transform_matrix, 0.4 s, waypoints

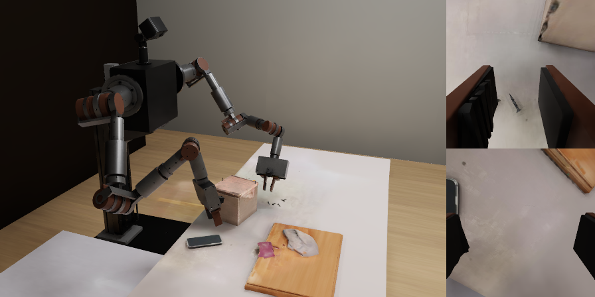R 459 -438 183, 28 3 -96, 63 -76 16, 72. L 533 70 86, -3 -58 -81, -100 4 1, 26. Camera 940 -1679 936, -32 88 -34, 94 34 0
right matrix: 0.726 0.627 0.282 0.459 0.647 -0.762 0.027 -0.438 0.232 0.163 -0.959 0.183; gripper: 0.072
left matrix: -0.024 -0.999 -0.031 0.533 -0.812 0.038 -0.582 0.070 0.583 0.012 -0.813 0.086; gripper: 0.026

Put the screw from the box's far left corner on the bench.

right matrix: 0.726 0.628 0.281 0.459 0.648 -0.761 0.027 -0.437 0.231 0.162 -0.959 0.182
left matrix: -0.042 -0.999 -0.020 0.521 -0.822 0.046 -0.568 0.037 0.568 -0.008 -0.823 0.194
